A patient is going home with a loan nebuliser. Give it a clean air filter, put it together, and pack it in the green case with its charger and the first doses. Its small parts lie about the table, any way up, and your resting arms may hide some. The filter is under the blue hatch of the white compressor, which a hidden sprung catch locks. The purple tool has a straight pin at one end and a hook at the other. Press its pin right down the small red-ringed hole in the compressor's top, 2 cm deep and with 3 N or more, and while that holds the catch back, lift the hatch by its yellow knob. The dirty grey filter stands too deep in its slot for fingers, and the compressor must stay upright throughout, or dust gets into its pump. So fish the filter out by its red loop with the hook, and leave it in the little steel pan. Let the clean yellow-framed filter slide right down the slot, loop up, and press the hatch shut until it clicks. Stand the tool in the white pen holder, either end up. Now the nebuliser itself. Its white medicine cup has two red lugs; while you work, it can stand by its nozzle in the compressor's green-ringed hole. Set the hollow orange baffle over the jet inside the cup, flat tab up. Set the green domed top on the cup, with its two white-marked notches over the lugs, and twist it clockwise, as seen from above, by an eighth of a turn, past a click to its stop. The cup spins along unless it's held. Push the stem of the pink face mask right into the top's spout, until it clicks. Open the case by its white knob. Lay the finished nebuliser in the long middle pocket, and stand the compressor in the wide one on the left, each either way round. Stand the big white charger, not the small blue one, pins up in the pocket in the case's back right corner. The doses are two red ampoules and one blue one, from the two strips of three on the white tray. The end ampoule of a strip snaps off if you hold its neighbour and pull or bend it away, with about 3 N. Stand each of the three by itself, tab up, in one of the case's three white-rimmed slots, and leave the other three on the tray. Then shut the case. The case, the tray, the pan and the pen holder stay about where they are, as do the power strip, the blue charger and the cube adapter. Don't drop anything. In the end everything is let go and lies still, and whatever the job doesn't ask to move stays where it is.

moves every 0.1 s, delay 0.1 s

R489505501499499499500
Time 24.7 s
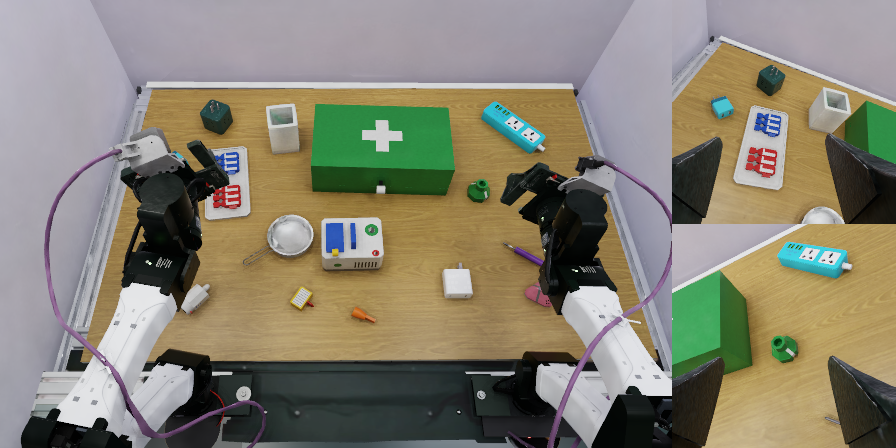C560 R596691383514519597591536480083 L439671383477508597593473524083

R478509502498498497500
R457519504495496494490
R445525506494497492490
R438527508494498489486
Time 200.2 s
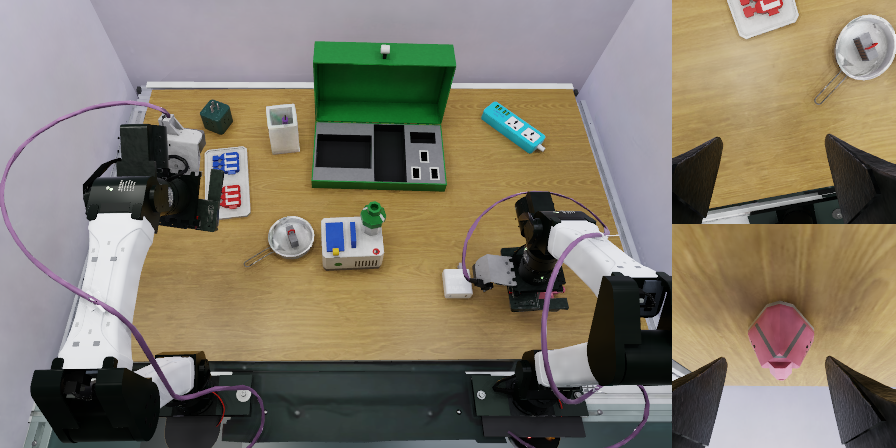C560 R610733345517598499502501600079 L441690364510582557599499484082

R500515502
R500511500
R499509498
R499508496
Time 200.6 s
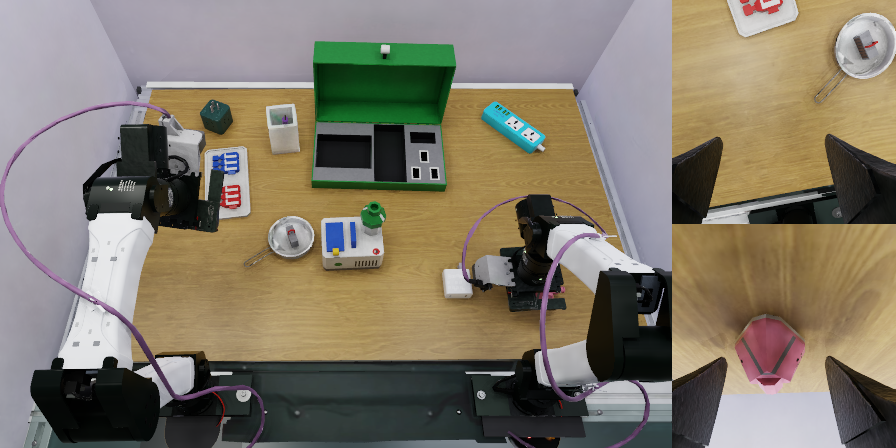C560 R610735347517598502502498600079 L441690364510582557599499484082

R499508495499499501485
R499508494498499501485
R499507495498500501488
R499505497
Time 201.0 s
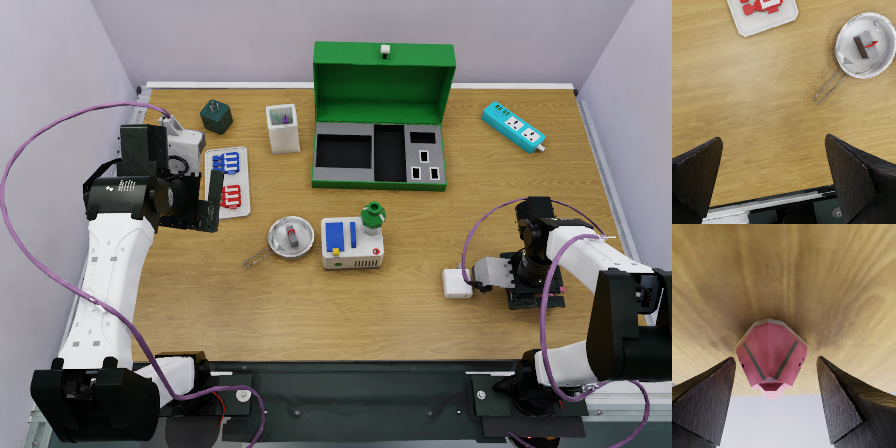C560 R610736345517598501501499600064 L441690364510582557599499484082

R499502499
hold
R499500500500500500460
R499500500500500500460
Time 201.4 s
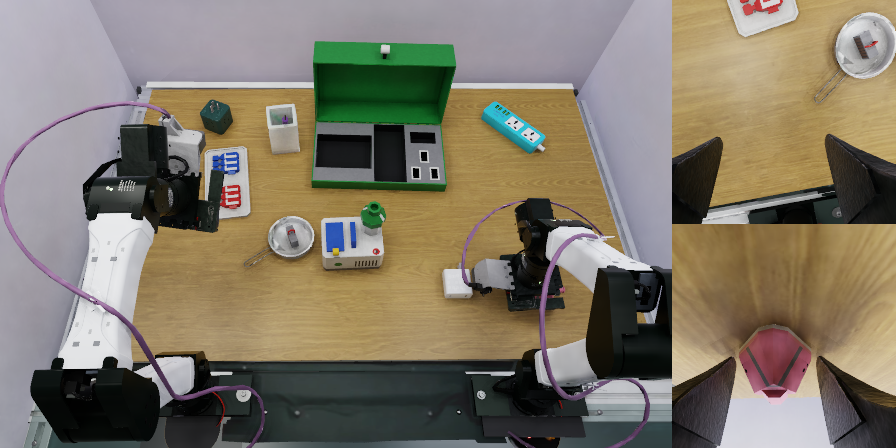C560 R610737345517598500502499600055 L441690364510582557599499484082

R499500500500500500460
R499500500500500500460
R499500500500500500460
hold
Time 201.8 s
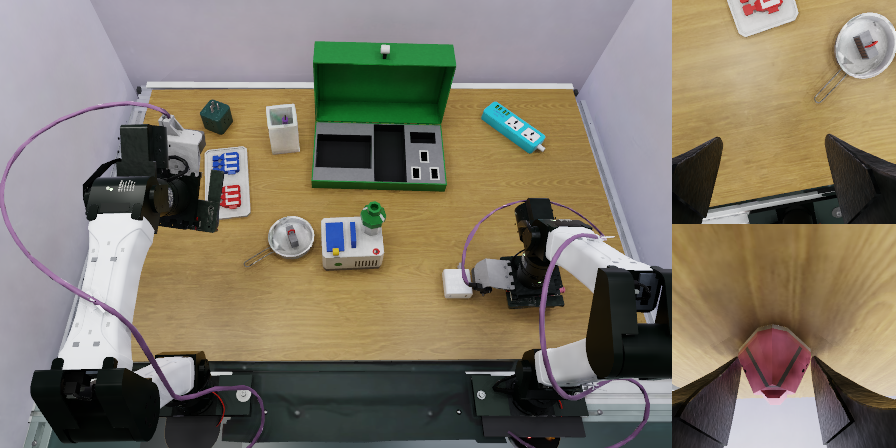C560 R610737345517598500502499600056 L441690364510582557599499484082

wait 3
R500489500 L508499502505503496500
R500478500 L516498503510506492500
R501466503501503508490 L533497505518514484500
R501456510502505514490 L548494510526521477500
R504449515505508524490 L562491515532529472500
R504447514506509531490 L570485518536534470500
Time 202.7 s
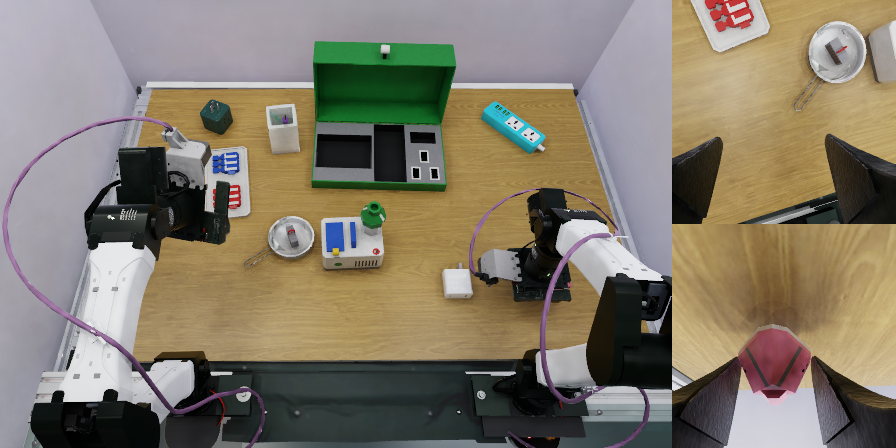C560 R612727348508600503509497600056 L451692362529569567595488471082

R503442511510508535490 L573480520537539470500
R501438510514507536490 L575476519538542471500
R497437512519505534490 L576472516539546474500
R495437515522504532490 L576471512540548476500
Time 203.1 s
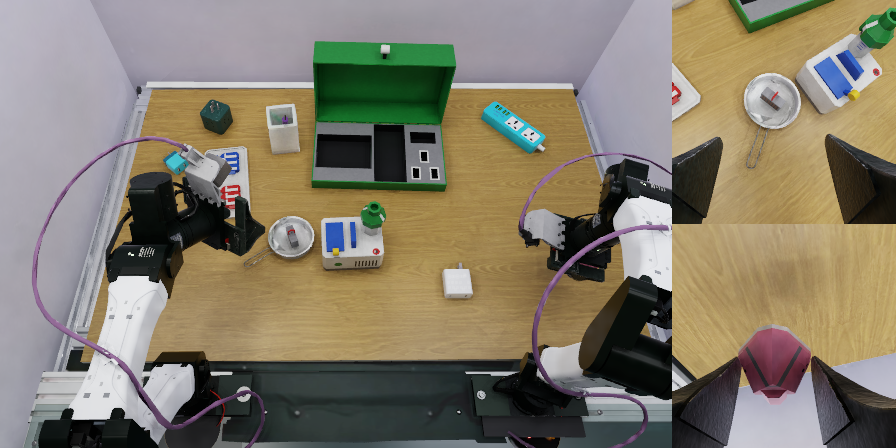C560 R619710352482597518526487596056 L469693366566536566575476438082

R490442521523504529490 L568471508538546481500
R488446527524504527490 L561471504537543484500
R482453535524504525490 L548472499532535489500
R478458540524504523490 L536475495527528492500
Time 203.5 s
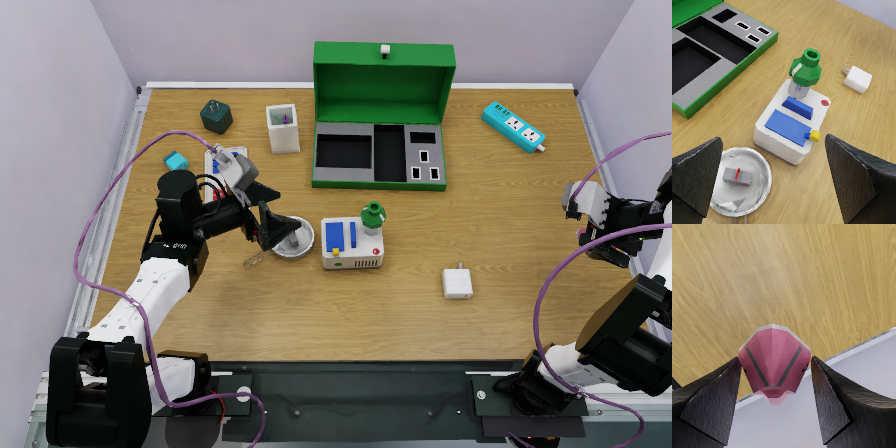C560 R620696358463584539537475589056 L488690371591508541542485411082

R472465546523504522490 L521479492521518495500
R469469553522505521490 L512484493514512497500
R459475559519504521490 L507490494509507498500
R450481560517502523490 L505495495505505499500
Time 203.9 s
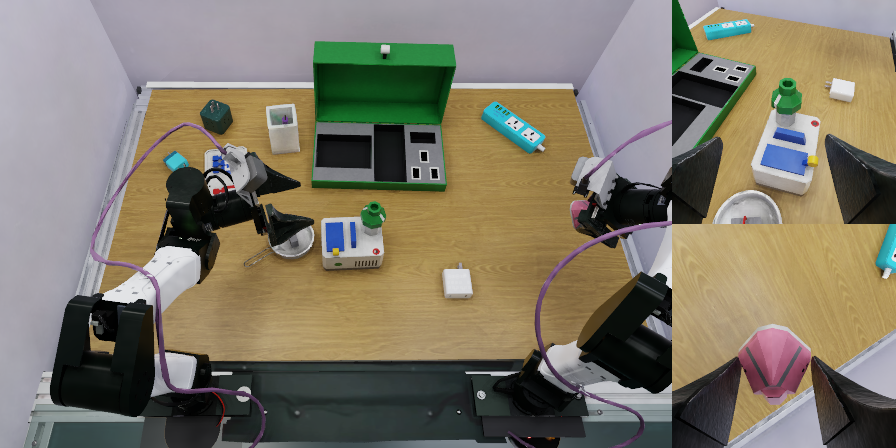C560 R610690372451568554546467583056 L492685370595498531530498405082

R439485553513499525490 L504498496503504500500
R434484549512497527490 L504501497501504500500
R427479540510494528490 L504502497501503500500
R422476533509492529490 L503502499
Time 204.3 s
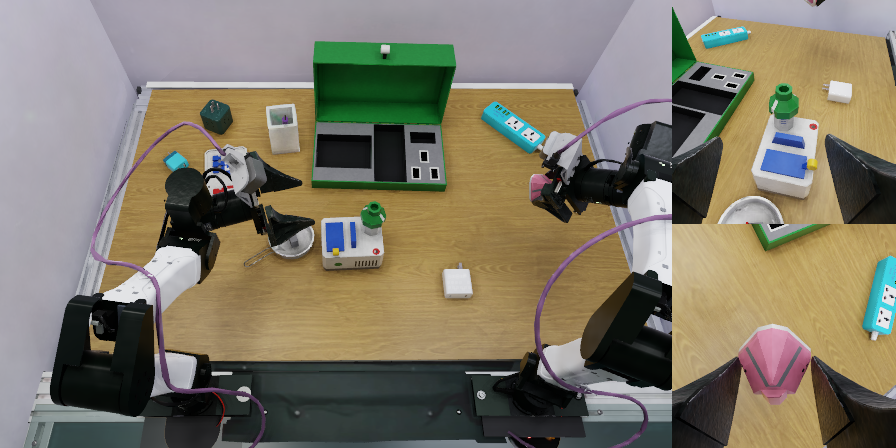C560 R593692383438555556549472582056 L493685369596498528528499404082

R412473518505488530490
R404470507503484531490
R402467495501481530490
R404464487500481528490
